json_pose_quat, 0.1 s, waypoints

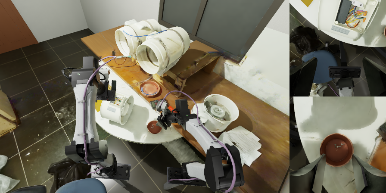R 276 -46 94, 29 77 -57, 94 -35 1, 50. L 274 254 281, 46 0 -89, 2 -100 2, 87. Camera -120 34 827, 62 2 -78, 6 -100 2
{"right": {"position": [0.276, -0.046, 0.094], "rotation": [0.259, -0.726, -0.510, -0.381], "gripper": 0.050}, "left": {"position": [0.274, 0.254, 0.281], "rotation": [0.005, 0.972, 0.012, 0.235], "gripper": 0.087}}

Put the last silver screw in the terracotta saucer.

{"right": {"position": [0.270, -0.047, 0.094], "rotation": [0.263, -0.729, -0.516, -0.365]}}
